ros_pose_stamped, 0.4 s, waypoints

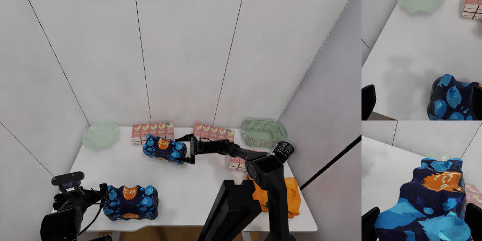R 399 42 160, 7 97 -23, 93 2 36, 85. L 146 348 271, 65 21 -73, 28 -96 -3, 99. Camera -115 51 891, 70 -2 -72, 0 -100 3
right_pose: {position: {x: 0.3992, y: 0.0420, z: 0.1598}, orientation: {x: -0.463, y: -0.635, z: -0.525, w: 0.327}}
right_gripper: {position: 0.0845}
left_pose: {position: {x: 0.1458, y: 0.3479, z: 0.2706}, orientation: {x: -0.920, y: -0.128, z: -0.365, w: 0.066}}
left_gripper: {position: 0.0987}

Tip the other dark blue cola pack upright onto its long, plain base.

right_pose: {position: {x: 0.4398, y: 0.0281, z: 0.1571}, orientation: {x: -0.533, y: -0.564, z: -0.474, w: 0.415}}
right_gripper: {position: 0.0460}
left_gripper: {position: 0.0993}
